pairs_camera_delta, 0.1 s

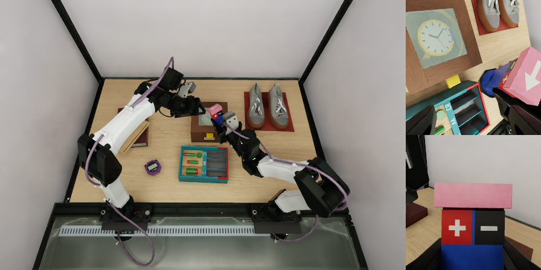R 62 -66 891, -54 -71 45, 84 -51 19, 42. L -25 -90 867, 63 20 75, 77 -3 -63, 66. Camera 961, 1 -50 -86

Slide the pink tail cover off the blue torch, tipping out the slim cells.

R: position x=+5 y=+25 z=+14 rotation rx=-8.4 ry=-6.7 rz=-5.4 grip=-42 | L: position x=+20 y=-5 z=-12 rotation rx=+9.0 ry=+5.4 rz=+4.2 grip=+1
